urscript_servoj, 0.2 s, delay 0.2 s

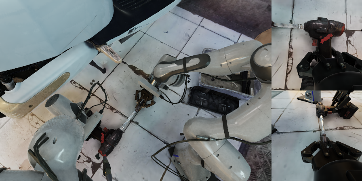R joints -72 52 61 -145 -9 136 59, 326 -151 33, -40 67 -62, 86 52 0, 23. L joints 78 -21 -107 -154 -60 128 -15, 267 117 37, -34 -25 -91, -60 80 1, 57. Camera 52 -30 963, 38 -14 -92, -35 -94 0
servoj([-1.2571, 0.9119, 1.0693, -2.5283, -0.1632, 2.3756, 1.0301]) # right
rq_move(188) # right
servoj([1.3540, -0.3713, -1.8630, -2.6942, -1.0420, 2.2418, -0.2609]) # left
rq_move(93) # left

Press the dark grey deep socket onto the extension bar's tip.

servoj([-1.2635, 0.9018, 1.0839, -2.5381, -0.1593, 2.3778, 1.0351]) # right
rq_move(255) # right
rq_move(209) # left
